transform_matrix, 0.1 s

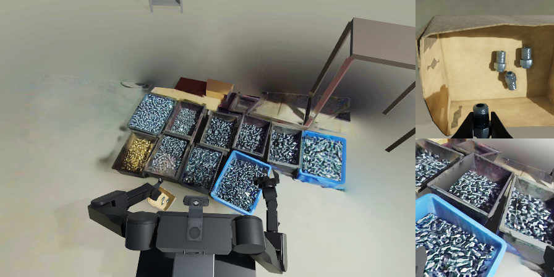R 423 -378 336, 93 -1 -36, 9 -96 27, 99. L 328 308 99, 8 -5 -100, -49 -87 0, 14. Camera -160 -41 1577, 55 1 -84, 4 -100 1
right matrix: 0.345 0.094 0.934 0.423 0.287 -0.958 -0.010 -0.378 0.894 0.271 -0.357 0.336; gripper: 0.099
left matrix: 0.866 -0.493 0.085 0.328 -0.490 -0.870 -0.053 0.308 0.100 0.004 -0.995 0.099; gripper: 0.014

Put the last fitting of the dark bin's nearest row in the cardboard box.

left matrix: 0.868 -0.491 0.074 0.325 -0.488 -0.871 -0.050 0.308 0.089 0.008 -0.996 0.065; gripper: 0.000
